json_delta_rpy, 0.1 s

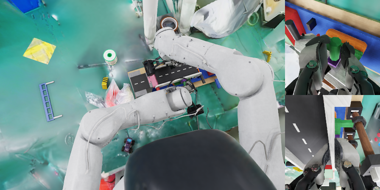R 512 -198 128, 2 -17 -98, 100 7 0, 7. L 379 -244 101, 31 -45 -84, -7 87 -49, 16. Camera 193 25 1044, 21 -5 -98, -25 -97 0

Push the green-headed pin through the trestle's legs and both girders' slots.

{"right": {"grip": 0.00}, "left": {"position": {"x": 0.0, "y": -0.1, "z": -0.5}, "grip": 0.10}}
